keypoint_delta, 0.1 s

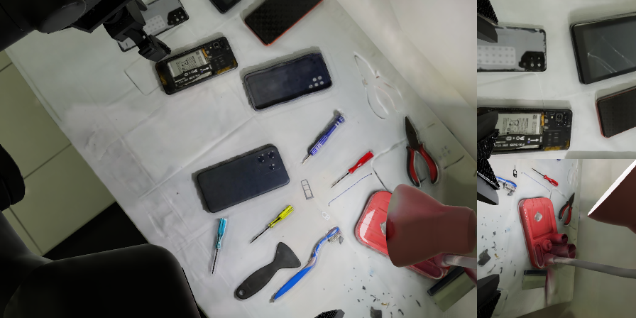R 210 895 -144, 57 54 62, 73 1 -68, 82. L -159 975 411, 35 92 17, 46 -1 -89, 82. Camera 1022, 0 99 15, 100 0 0

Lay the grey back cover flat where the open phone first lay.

L473502521494503501489502499
